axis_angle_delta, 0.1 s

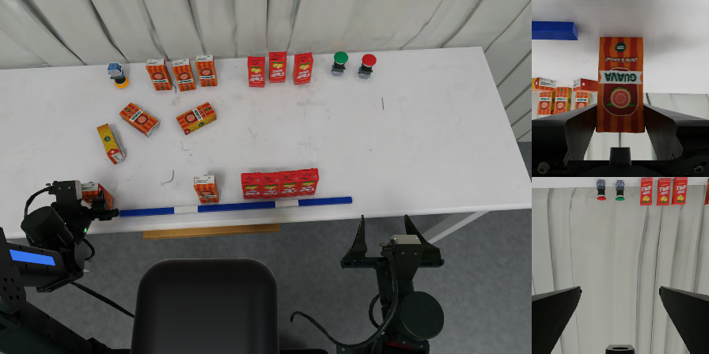R 253 -269 261, 100 -1 -8, 1 100 0, 79. L 385 368 80, 86 3 -52, -5 100 -2, 47. Camera 61 -48 927, 39 -1 -92, -2 -100 0

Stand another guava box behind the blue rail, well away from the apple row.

right rotation: 0.38 -0.58 -0.72 0.1; gripper: 8.0
left position: 0.3 0.1 0.8; rotation: 0.39 -0.88 -0.27 1.9; gripper: 3.0
